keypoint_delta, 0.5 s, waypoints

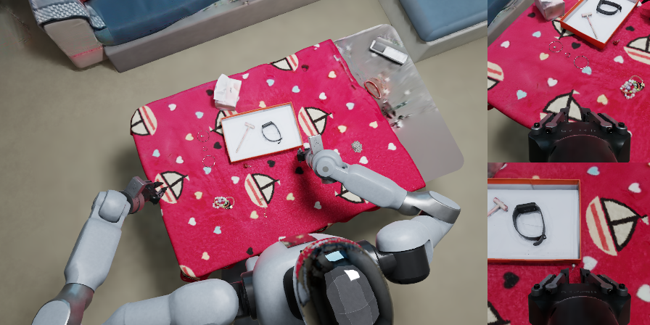R 225 1442 383, -11 91 41, 97 0 25, 19. L -289 1337 225, 32 87 38, 77 0 -64, 21. Camera 1479, 0 97 23, 100 0 0

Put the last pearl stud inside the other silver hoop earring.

R496524510504499501496499499 L501498500503500497496500503
